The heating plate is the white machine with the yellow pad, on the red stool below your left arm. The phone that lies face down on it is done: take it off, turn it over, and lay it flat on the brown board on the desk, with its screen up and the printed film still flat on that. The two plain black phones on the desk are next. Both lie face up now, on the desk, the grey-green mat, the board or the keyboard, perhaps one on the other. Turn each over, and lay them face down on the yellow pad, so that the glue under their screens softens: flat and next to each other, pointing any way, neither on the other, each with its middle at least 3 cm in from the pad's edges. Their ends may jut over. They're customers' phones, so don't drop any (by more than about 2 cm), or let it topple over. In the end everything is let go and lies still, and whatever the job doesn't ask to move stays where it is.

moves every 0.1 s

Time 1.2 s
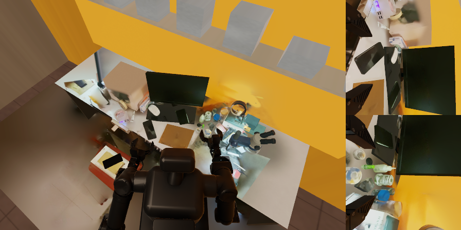C558 R565806416491530595599499510108e570792268 L447806395519528594598500480108e421779250

L500503506493497500500
L501506512485495499500
L503499516485494499500e492524535
L501497518485494499500e495528546
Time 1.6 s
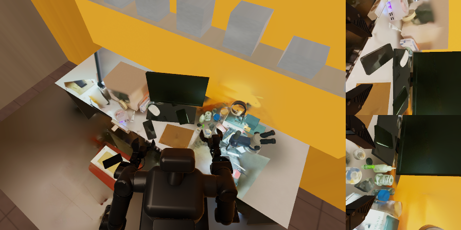C558 R565806416491530595599499510108e570792268 L448811398513549586599494488108e422786260

L502499517485495500500
L500497520486494500500
L501497520486493499500
L499496521486493499500e524520582
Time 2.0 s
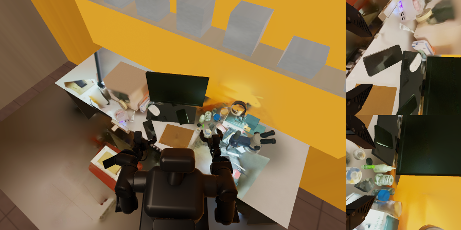C558 R565806416491530595599499510108e570792268 L449813403507568573600492498108e431798285

L501499521485493498500e494506578
L493506519481492500500e475497576
L494506520477491499500e441483573
L493507521474490499500e402458575
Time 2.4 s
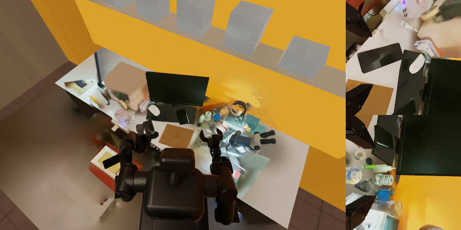C558 R565806416491530595599499510108e570792268 L451812410506577564599488506108e423796305

L491514517469490500500e390436578
L485523512467489503500e409425576
L483522511471489505500e443429567
L488514514479492504500
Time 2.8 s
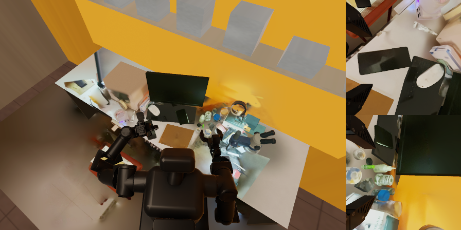C558 R565806416491530595599499510108e570792268 L449818415501595531597492522108e394774330

L499505510491497501500
L497503510492497501500
L500505508489496500500e501475527
L497503512490495501500
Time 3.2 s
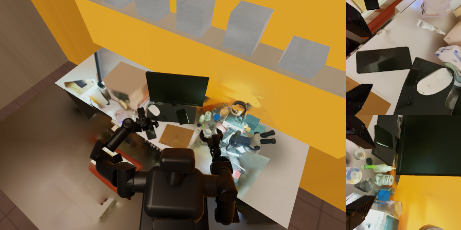C558 R565806416491530595599499510108e570792268 L449820419500599516596496528108e393764341

L498502507495498501500
L499502506495498501500
L501503505493498500500e505484516
L499502508493497500500
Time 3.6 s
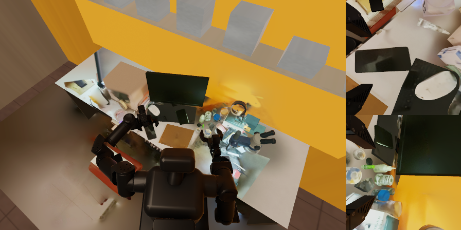C558 R565806416491530595599499510108e570792268 L449821421500600507595498531108e395759347

L499503508492497500500
L500503505494498500500
L498501503
Le499493503
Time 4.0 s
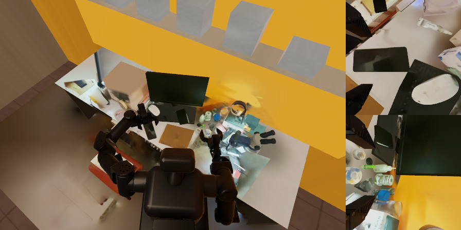C558 R565806416491530595599499510108e570792268 L449822423500600501594500534108e398756351

Le499494502
hold
hold
hold
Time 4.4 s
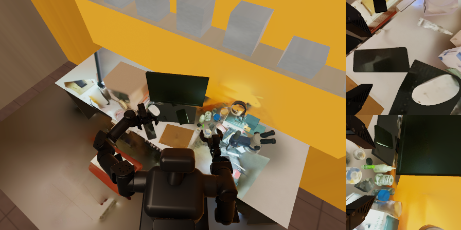C558 R565806416491530595599499510108e570792268 L448822423500600500594500534108e397755352

hold
L500511499500499500488
L500519499500499500488
L499520497499500500490
L500517497499500500495e499492503
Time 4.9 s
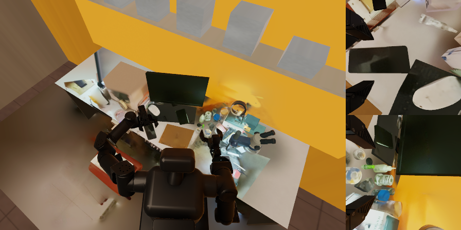C558 R565806416491530595599499510108e570792268 L449828422501600501594499534096e398756351

L499514498e498489504
L495512499
L497509500
L498506500
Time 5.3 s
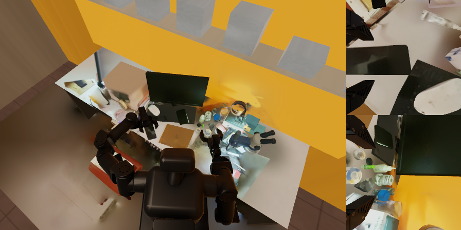C558 R565806416491530595599499510108e570792268 L449832422500600501594500534096e397754352

L500507499
L500508499e500492504
L499509499e500491504
L496507501
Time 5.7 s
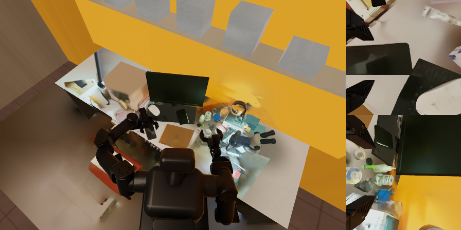C558 R565806416491530595599499510108e570792268 L449835422500600500594500534096e397752353

L497505500
L499502500
hold
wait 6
L500501500500500500461
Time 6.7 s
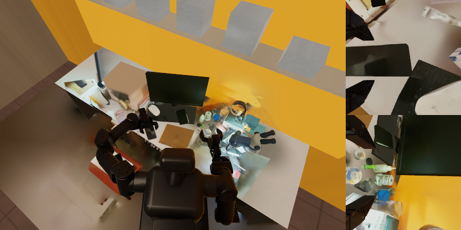C558 R565806416491530595599499510108e570792268 L449836422500600500594500534094e397752353

L500501500500500500461
L500500500500500500467
L499501500500500500482
L500501500500500500482
L500500500500500500482
L500487499
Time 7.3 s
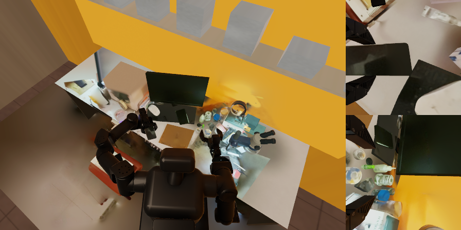C558 R565806416491530595599499510108e570792268 L449835421500600500594500534076e397752353

L501474499
L507471499501496500490
L513475497501493500490
L521486489500490500490e497493500
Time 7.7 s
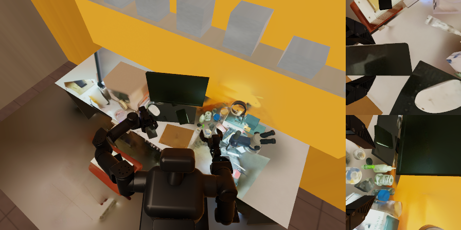C558 R565806416491530595599499510108e570792268 L452827420499600499591501542076e396751353

L526493485501486499490e499496501
L528496482501486500490
L529497480500486500490
L532499479500486500490
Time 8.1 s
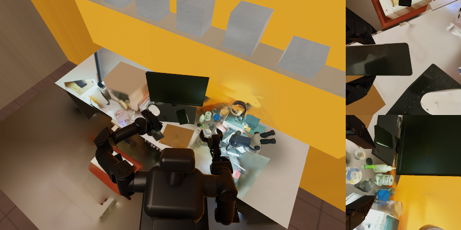C558 R565806416491530595599499510108e570792268 L462826414499600500578501562076e398752353

L532499480500486499490e514502510
L531498480499485499490e517499513
L528497482500485501490
L531497481500486500490
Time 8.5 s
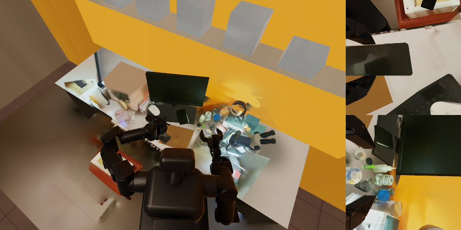C558 R565806416491530595599499510108e570792268 L474825406499600500561501579076e405754358

L531499480500486499490
L530500480500485500490e530499515
L530499480500485500490e534495517
L517497490501493500490
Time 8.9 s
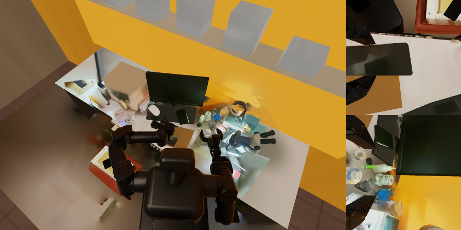C558 R565806416491530595599499510108e570792268 L486826399499600499544501590076e417755363

L514501492500494500490
L515505492500491500490
L514505492500494500490e518494508
L505509495500497500490e509492506
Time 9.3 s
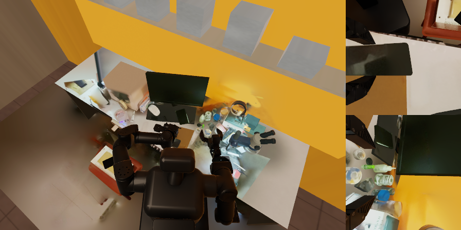C558 R565806416491530595599499510108e570792268 L491828396500600499535501594076e424755365

L502508501
L503510498500499500490
L502509498
L501507499
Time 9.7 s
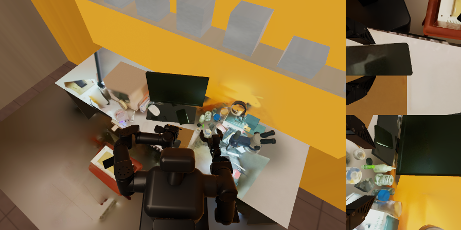C558 R565806416491530595599499510108e570792268 L491832395500600500534500594076e425756366

L501507500
L501507500e502499501
L501507500e502499501
L500503502
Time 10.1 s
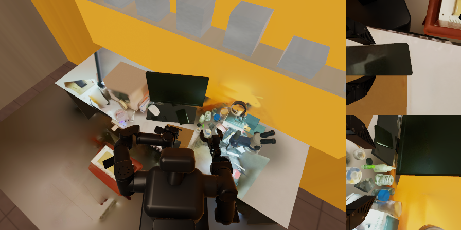C558 R565806416491530595599499510108e570792268 L491835395500600500533500594076e426757365

hold
hold
hold
hold
R492499498497498501492 L501500500500500500532
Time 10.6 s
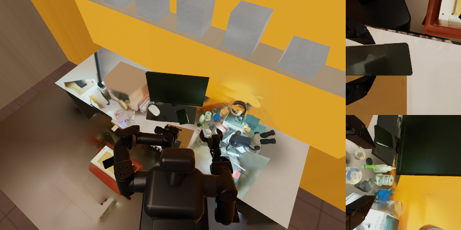C558 R564806415490531594599499510107e571792268 L491835396500600500534500594078e426757365

R484498496494496501492 L500499500500500500532
R479492497494494501493e521500511 L500499499500500500528
R478492498494494502500e525499514 L500499499500500500514
R480492497494494501500 L500485500
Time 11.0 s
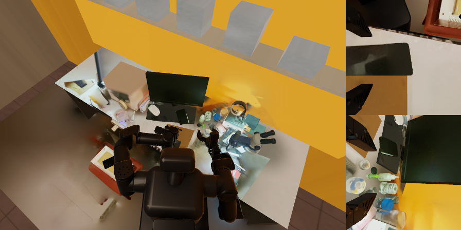C558 R557806413483541590598503517100e576792273 L492834395500600500534501594108e425756366

R480492497494495501500 L500471500
R480492498495495501500 L496469502500502500500
R479492498495495502500e510502522 L491473501500504500500
R480493497494495502500e510502524 L480483499501509500500
